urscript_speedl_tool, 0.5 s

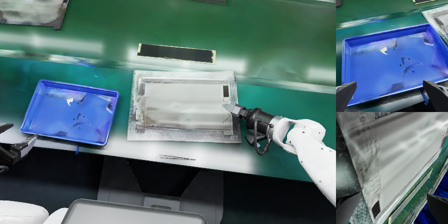R 231 752 285, -61 56 56, -66 -75 2, 79. L -415 617 160, 27 73 63, 92 1 -40, 78. Camera 804, 0 94 34, 100 0 0

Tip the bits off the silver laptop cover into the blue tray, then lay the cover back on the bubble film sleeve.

speedl(in_tool([-0.056, 0.025, -0.151, 0.00, 0.00, 0.00]), a=5) # right
rq_move(0) # right
speedl(in_tool([0.000, 0.000, 0.000, 0.00, 0.00, 0.00]), a=5) # left
rq_move(0) # left
